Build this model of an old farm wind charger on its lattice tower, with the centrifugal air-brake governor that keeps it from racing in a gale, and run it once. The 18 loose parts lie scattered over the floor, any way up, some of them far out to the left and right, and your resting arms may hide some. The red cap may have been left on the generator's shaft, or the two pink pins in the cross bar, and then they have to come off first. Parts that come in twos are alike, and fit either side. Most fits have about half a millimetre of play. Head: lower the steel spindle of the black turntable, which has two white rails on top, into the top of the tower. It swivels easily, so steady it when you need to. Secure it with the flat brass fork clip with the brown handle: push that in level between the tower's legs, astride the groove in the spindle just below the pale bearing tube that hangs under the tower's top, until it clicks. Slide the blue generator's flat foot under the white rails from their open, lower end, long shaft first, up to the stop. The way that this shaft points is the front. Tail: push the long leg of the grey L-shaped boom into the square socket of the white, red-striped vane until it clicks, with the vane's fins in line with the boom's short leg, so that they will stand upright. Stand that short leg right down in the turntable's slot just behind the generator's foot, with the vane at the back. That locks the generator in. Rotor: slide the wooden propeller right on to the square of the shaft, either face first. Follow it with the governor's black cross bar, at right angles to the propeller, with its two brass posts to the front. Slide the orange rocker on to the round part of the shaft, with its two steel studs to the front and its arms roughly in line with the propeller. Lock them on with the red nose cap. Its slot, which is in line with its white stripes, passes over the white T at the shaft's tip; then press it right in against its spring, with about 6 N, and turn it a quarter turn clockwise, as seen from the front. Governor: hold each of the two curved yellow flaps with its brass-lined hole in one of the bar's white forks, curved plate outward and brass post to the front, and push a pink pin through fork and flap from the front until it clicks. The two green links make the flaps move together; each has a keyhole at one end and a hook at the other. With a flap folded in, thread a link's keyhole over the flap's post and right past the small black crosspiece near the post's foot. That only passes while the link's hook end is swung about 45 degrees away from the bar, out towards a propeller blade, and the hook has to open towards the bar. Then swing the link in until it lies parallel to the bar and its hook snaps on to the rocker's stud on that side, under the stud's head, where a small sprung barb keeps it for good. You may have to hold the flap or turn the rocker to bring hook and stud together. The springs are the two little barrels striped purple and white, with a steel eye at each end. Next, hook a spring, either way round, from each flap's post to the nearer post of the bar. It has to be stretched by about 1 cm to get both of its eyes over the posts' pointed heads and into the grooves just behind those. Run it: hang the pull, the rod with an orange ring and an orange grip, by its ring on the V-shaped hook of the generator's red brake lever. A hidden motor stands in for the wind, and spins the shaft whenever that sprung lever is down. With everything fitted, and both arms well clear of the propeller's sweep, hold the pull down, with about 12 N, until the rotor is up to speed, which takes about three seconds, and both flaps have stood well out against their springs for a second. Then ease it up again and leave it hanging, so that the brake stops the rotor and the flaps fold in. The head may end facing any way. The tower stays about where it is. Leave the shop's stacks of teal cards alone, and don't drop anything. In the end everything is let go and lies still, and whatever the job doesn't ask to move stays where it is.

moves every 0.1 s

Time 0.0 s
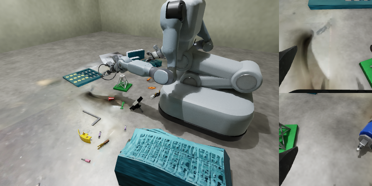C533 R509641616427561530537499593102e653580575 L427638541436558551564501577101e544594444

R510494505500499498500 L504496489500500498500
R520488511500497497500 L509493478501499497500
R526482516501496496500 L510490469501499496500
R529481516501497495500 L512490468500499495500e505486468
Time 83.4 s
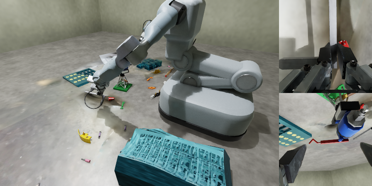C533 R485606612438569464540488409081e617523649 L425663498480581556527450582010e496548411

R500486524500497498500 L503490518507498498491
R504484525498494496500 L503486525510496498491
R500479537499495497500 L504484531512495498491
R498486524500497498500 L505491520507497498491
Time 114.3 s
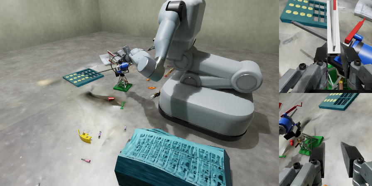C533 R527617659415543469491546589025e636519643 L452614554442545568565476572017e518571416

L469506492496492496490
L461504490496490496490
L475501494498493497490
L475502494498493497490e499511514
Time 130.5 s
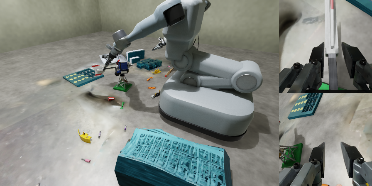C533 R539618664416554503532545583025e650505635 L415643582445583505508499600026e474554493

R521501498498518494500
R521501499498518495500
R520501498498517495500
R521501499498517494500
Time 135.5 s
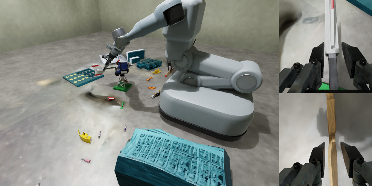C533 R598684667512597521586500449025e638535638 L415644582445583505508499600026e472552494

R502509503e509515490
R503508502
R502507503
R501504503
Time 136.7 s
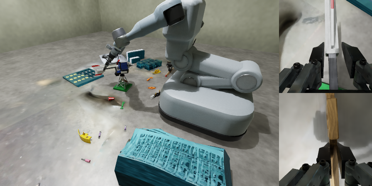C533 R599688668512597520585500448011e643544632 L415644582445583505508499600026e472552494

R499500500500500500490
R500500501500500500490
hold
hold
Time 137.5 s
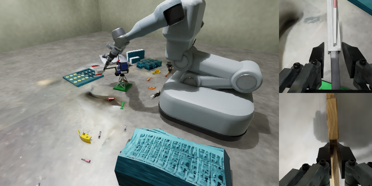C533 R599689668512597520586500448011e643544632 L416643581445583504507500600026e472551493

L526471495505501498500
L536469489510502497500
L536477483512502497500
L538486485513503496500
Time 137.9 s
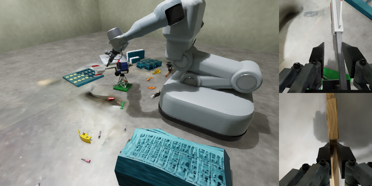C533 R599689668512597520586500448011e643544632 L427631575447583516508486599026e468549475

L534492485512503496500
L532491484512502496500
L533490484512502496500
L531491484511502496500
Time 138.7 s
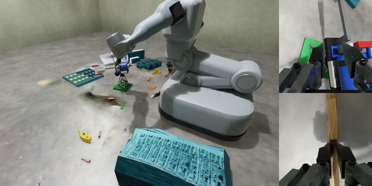C533 R599689668512597520586500448011e643544632 L448623562456578545510455589026e475549439

L531490481512501496500
L530492481511502496500
L530491482511502496500
L530491480511501496500
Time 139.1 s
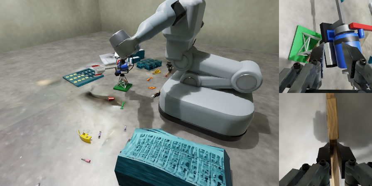C533 R599689668512597520586500448011e643544632 L459619554461571559509439579026e483544422

L529492481510502496500
L529492481511502496500
L530491479512501496500
L530494479510501495500
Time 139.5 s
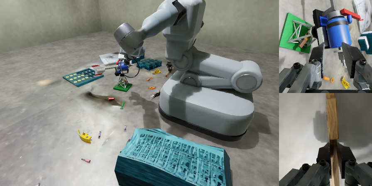C533 R599689668512597520586500448011e643544632 L471613546466560573507425565026e492533408

L530495480510502495500
L530493479511502496500
L529496478509501496500
L528496480509501496500
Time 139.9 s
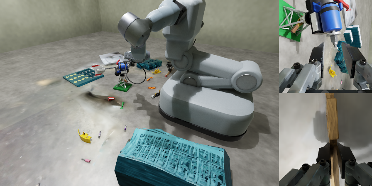C533 R599689668512597520586500448011e643544632 L480609540470550581505416554026e497524401

L525496483509501496500
L521499484506501496500
L517499487505501497500
L512500490504501498500
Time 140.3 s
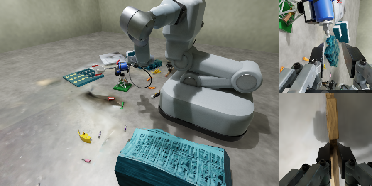C533 R599689668512597520586500448011e643544632 L489606534474540588502409542026e500518399

L510502491502500498500
L509501492502500498500
L508500494502501499500
L507501495502501499500
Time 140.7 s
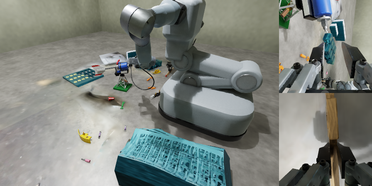C533 R599689668512597520586500448011e643544632 L492605532475537589501408538026e501516398

L507501494502500499500
L508502494502500499500
L506502494
L503503496
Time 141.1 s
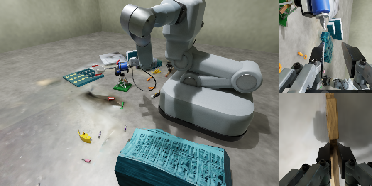C533 R599689668512597520586500448011e643544632 L494604530475535590500407536026e501516398

L502502498
L501501499
L501501499
L501501499
L502501500
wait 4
R499487499
R499474498
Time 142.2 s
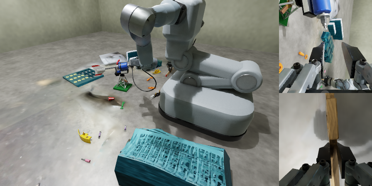C533 R599687668512597519585500448011e643543633 L495605529475535590500407536026e501515398

R491474493501491502490
R485482485501483504490e511482500
R484491477500481504490e510488497
R485493479501482504490
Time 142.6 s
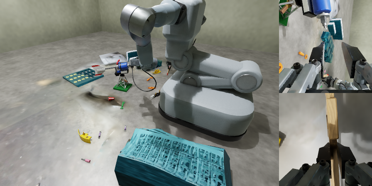C533 R593679663503597524595505468011e646534634 L495605530475535590500407536026e501515398

R484493481501482504490
R486493479501481504490
R486493479501481504490
R486493479501482504490
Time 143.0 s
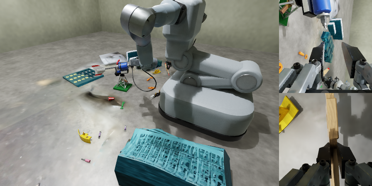C533 R587676656490596525599512495011e647530635 L495605530475535590500407536026e501515398

R485493479501482504490
R486494479501481504490
R486494480501481504490
R487494480501482503490
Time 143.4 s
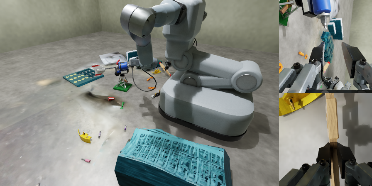C533 R580674648478595523596517522011e647526636 L495605530475535590500407536026e501515398

R486493480501482504490
R485493480501482504490
R487493481501482504490
R485493480501482504490
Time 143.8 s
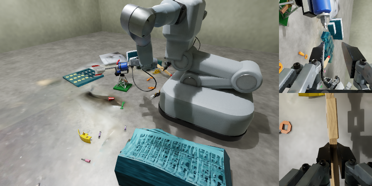C533 R574671642467593518587522544011e647525636 L495605530475535590500407536026e501515398

R486493481501482503490
R485493481501482504490
R484492483502482505490
R485493482501482504490
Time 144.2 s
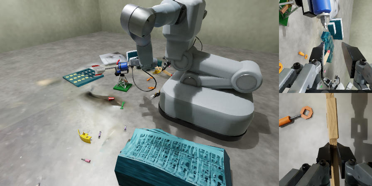C533 R568668633457590509568525569011e646523637 L495605530475535590500407536026e501515398

R484492482501481503490
R483491484502481504490
R482490483501482504490
R483491483501482502490
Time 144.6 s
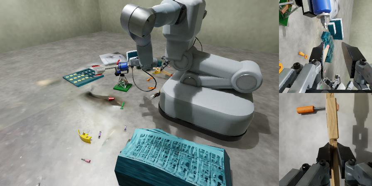C533 R562666625453588498545526585011e646523637 L495605530475535590500407536026e501515398

R481489485502482502490
R478487485502482503490
R477486484501481502490
R476486485501481501490
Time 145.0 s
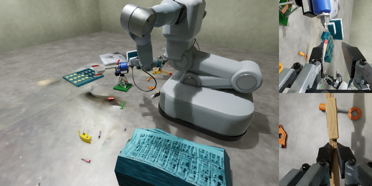C533 R556662619453588489523524594011e645524637 L495605530475535590500407536026e501515398

R474485486502482501490
R474484485502482501490
R474484485501482500490
R473483486501482500490
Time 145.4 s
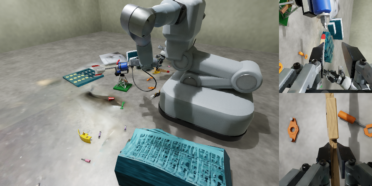C533 R547657613460589478493521597011e643528637 L495605530475535590500407536026e501515398

R472483487502482501490
R473483486502482501490
R473483485502481500490
R473483485502481500490
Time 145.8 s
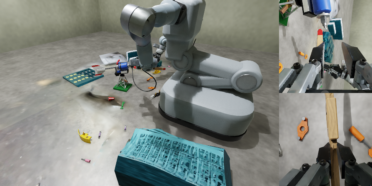C533 R538651607468590471467518592011e639536638 L495605530475535590500407536026e501515398

R473483486502482500490
R475483487502482500490
R474484487502482500490
R475484487502482499490
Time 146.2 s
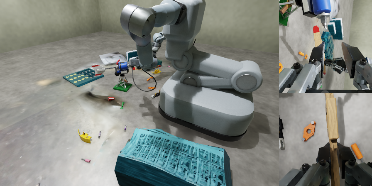C533 R531646602477592467446516582011e631543639 L495605530475535590500407536026e501515398

R475484487502481499490
R475484488502481500490
R475485488502482499490
R476485487502481499490
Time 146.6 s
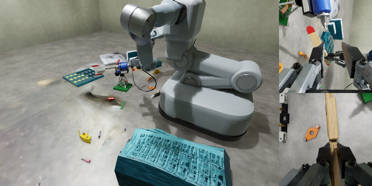C533 R521640596490593465423516562011e613548642 L495605530475535590500407536026e501515398

R476485487502481499490
R477486488502482499490
R476486488502481499490
R477485489503481499490e452487503
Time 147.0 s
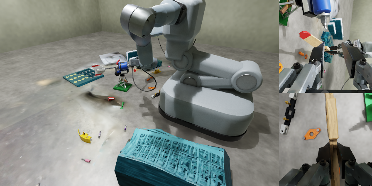C533 R512634590502594466410516539011e595548643 L495605530475535590500407536026e501515398

R477485489503482499490e451483502
R478486490503481499490
R479488491503482499490
R481489492502486499490
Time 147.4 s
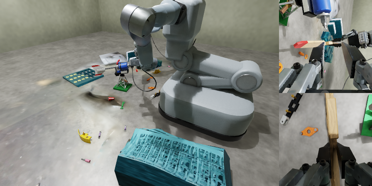C533 R504629586512595471403516515011e577543642 L495605530475535590500407536026e501515398

R484491494502489499490e467477498
R491495498501494500490e478474502
R492499504
R492502504
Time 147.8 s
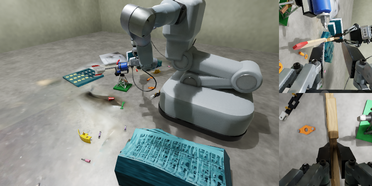C533 R500628585514595473402516508011e569536641 L495605530475535590500407536026e501515398

R491501500500499500490e486487498
R492500500e486483499
R493500504
R493500502501499499490
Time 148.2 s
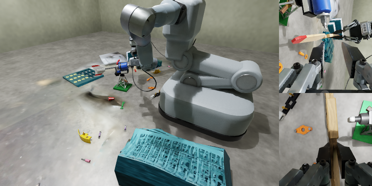C533 R496628585514595473402517507011e564532641 L495605530475535590500407536026e501515398

R493500500
R495500500e490486499
R498500501e494486501
R499499503
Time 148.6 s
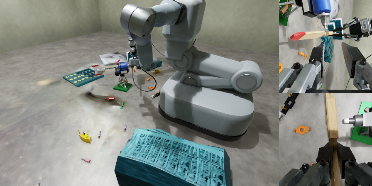C533 R495628584515595473402517507011e561530640 L495605530475535590500407536026e501515398

hold
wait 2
R500500500501500501490
R500500500502501502490
R501500501503502502490
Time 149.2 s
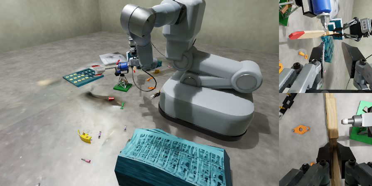C533 R494628584514596475402516507011e561529640 L495605530475535590500407536026e501515398

R501501502503502502490e501488503
R501501501503501503490e500486503
R502500503504501502490
R503500501
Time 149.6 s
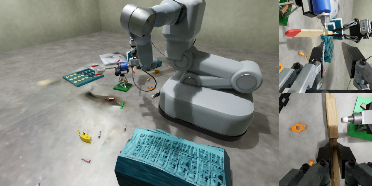C533 R494628585510597479401512511011e561526641 L495605530475535590500407536026e501515398

R501500500
R498500501
R496501501
R495501501
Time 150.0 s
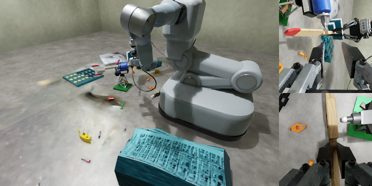C533 R494629585510597479401512511011e561525641 L495605530475535590500407536026e501515398

R496501501
R497501501e496492499
R497501500e495490499
R496500501
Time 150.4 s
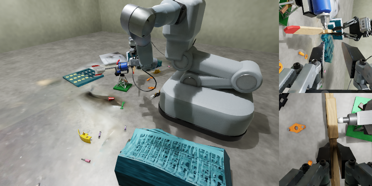C533 R493629585510597479401512511011e559523640 L495605530475535590500407536026e501515398

R497501501
R497501501
R497501500
R495501500
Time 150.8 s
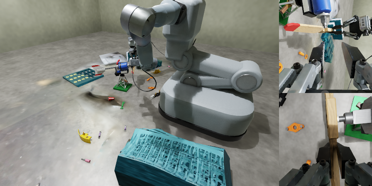C533 R492629585510597479401512511011e558523640 L495605530475535590500407536026e501515398

R494501500e493494497
R493502500e493494497
R492502502
R492502501
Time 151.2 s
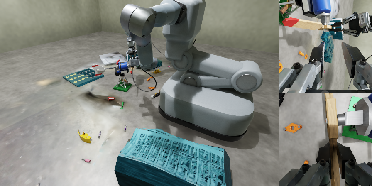C533 R489630585510597479401512511011e555522638 L495605530475535590500407536026e501515398

R492501501
R493502501
R493502500
R493502500
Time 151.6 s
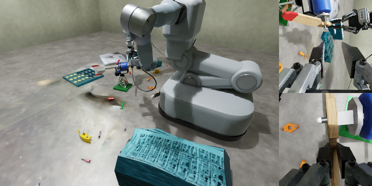C533 R486630586510597479401512511011e553522637 L495605530475535590500407536026e501515398

R493502500
R493502500e493495496
R492502500e493495496
R492502502
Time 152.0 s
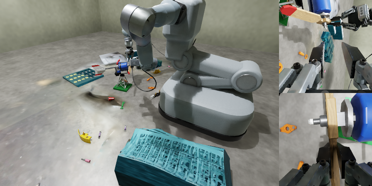C533 R483631585510597479401512510011e550522635 L495605530475535590500407536026e501515398

R492501502
R493502502
R492502501
R495501500
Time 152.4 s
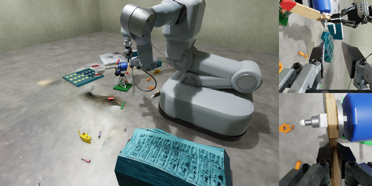C533 R480631586510597479401512510011e548522634 L495605530475535590500407536026e501515398

R498501500
R498501500
R498501500
R498501500
R498501500
R500500500
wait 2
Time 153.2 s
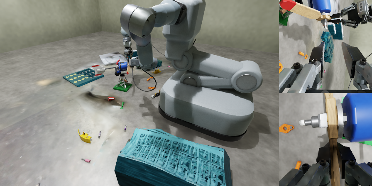C533 R480631586510597479401512511011e548522634 L495605530475535590500407536026e501515398

hold
hold
R500500500500500500514
R500500500500500500506
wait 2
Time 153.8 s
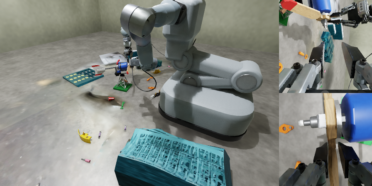C533 R480631586510597479401512511017e548522634 L495605530475535590500407536026e501515398

hold
hold
R500488503
R498476505
R508471500497506504500
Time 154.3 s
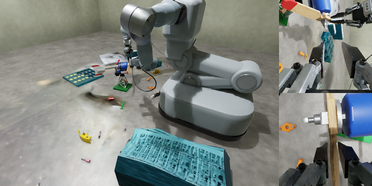C533 R480625587509597478401512513016e552520636 L495605530475535590500407536026e501515398

R523474492495511508500
R535482487494512509534
R535486480493511509534
R526492483495507505524
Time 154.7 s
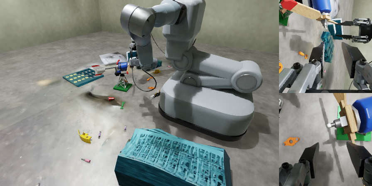C533 R491619584493596472405501530046e573519646 L495605530475535590500407536026e501515398

R526492484495507505507e537499511
R528489484494511508500e549499512
R527493489496508506500
R528493485495507505500
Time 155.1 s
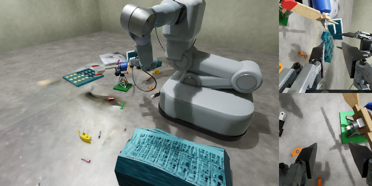C533 R501616579479592468410495542049e589520650 L495605530475535590500407536026e501515398

R529490484494511508500
R526494488495508505500
R527493484495507505500e537495500
R527489485495511508500e547493497
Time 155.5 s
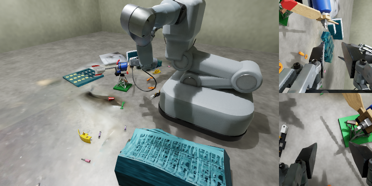C533 R508613575467588466416490554049e605521650 L495605530475535590500407536026e501515398

R527493487496508505500
R528494484495508505500
R530492485494511507500
R529495485494508504500
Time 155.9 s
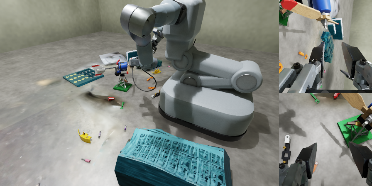C533 R520609571452581466428485567049e625518647 L495605530475535590500407536026e501515398

R528498483495507504500
R530501484495510506500
R533503482494509504500
R528514483496506501500
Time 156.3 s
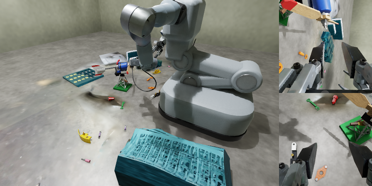C533 R529609566442575468437484576049e637516643 L495605530475535590500407536026e501515398

R523524485497504499500
R524530483497502498500
R519534487499501497500
R515537489499499495500
